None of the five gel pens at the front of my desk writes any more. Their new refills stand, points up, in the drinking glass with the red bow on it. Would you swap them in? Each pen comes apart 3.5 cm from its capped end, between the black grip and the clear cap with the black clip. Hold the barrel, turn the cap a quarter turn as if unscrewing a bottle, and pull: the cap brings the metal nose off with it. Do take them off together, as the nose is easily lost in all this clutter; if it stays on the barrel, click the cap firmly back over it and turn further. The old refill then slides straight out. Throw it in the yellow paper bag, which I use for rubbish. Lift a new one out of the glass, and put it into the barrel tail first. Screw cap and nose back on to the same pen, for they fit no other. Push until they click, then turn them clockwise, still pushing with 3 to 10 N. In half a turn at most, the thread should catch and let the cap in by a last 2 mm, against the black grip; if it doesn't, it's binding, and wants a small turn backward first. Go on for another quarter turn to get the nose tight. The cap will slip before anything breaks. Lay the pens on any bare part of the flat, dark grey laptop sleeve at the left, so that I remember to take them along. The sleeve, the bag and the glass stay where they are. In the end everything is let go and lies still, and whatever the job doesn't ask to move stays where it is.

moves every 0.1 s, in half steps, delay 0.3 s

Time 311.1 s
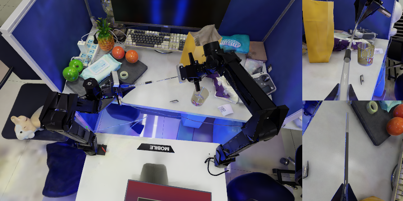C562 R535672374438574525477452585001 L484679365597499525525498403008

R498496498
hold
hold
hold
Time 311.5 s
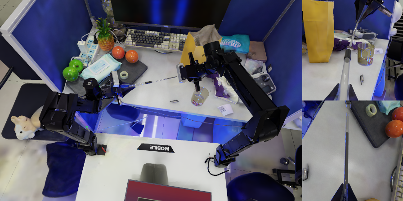C562 R535671374437574525477452585001 L484679365597499525525498403008

hold
R496504502
R492508505
R491512507
R490510505
R490508503
R494506502
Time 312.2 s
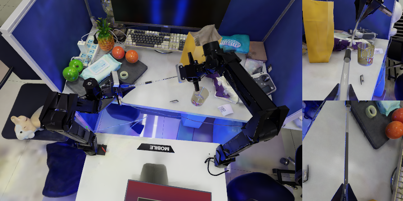C562 R533671374436573524477452585001 L484679365597499525525498403008

R500508504
R502508506
R502508506
R502508506
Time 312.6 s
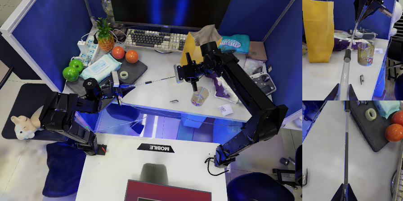C562 R532671373436573524477452585001 L484679365597499525525498403008

R504506506
R502506504
R502504502
hold
hold
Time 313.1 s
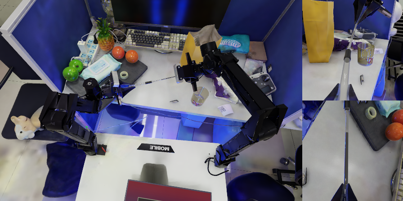C562 R532672374436573524477452585001 L484679365597499525525498403008

hold
R496500498
R492498499
R490498497
R488498497
R492496499
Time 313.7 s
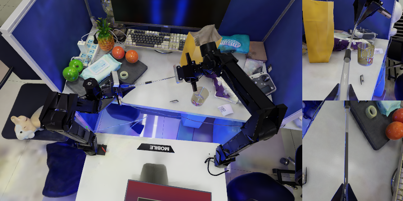C562 R531672374437574524477452585001 L484679365597499525525498403008

R494494495
R495492492
R495490492
R493492493
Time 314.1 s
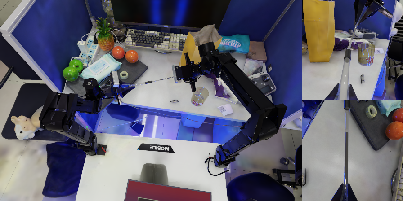C562 R531672374438574525478452585001 L483679365597499526526498403008

R491494493
R492494495
R492494495
R492494495
R492494495
R492494495
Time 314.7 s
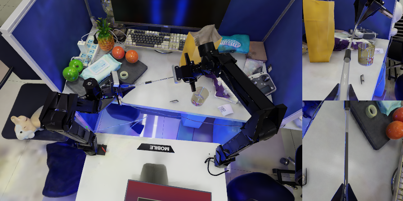C562 R531672374438574525478453585001 L483679365597499526526498403008

R494494495
R494494495
R494494495
R494496495
R494496495
R494496495
R494496495
R494498497
R494498497
R500498498
R506498500
R512498501
R516498505
R525502512 L498502504
R523504514502506496499 L497502506
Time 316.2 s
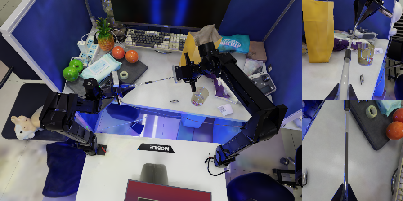C562 R530672373437574524477453585001 L484679365597499525525498403008

R521506512501506494499 L497504506
R519506512501506494499 L498504504
R519506512501506494499 L498502504
R519506512501506494499 L498502504
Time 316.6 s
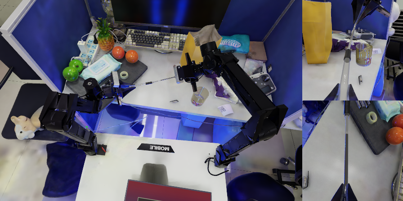C562 R531671372434572522476453585001 L484679364597499524524499403008

R519506512501506494499 L498502504
R515508511501506494499
R511508507501504494499
R511508507501504494499 L500498496
R508506505 L500498496
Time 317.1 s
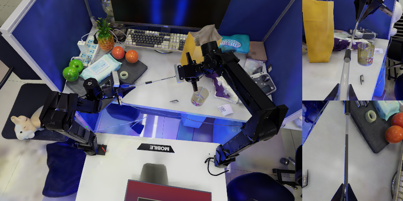C562 R532670373435572523477452585001 L484679365597499525525498403008

R504504504
hold
hold
hold
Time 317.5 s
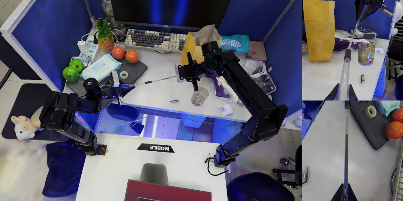C562 R533671374437573524477452585001 L484679365597500526526498403008

hold
hold
hold
R498502500499496506499
